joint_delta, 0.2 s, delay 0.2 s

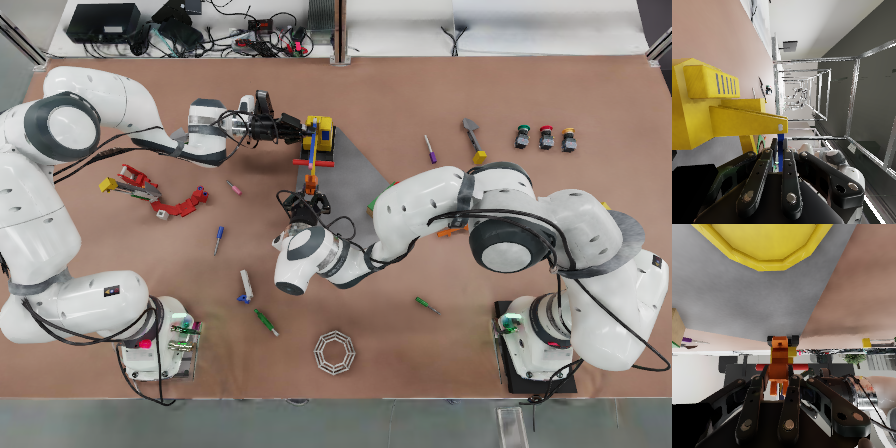R joints 54 52 30 -91 -98 95 -45, 374 101 116, 92 -9 -38, 10 100 -1, 30. L joints 13 47 -35 -109 -83 116 62, 530 98 179, -7 -100 -2, -2 -2 100, 9. Camera -83 20 1058, 34 0 -94, 0 -100 0

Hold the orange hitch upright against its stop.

R398447556475587625413470 L501514501510505486509491
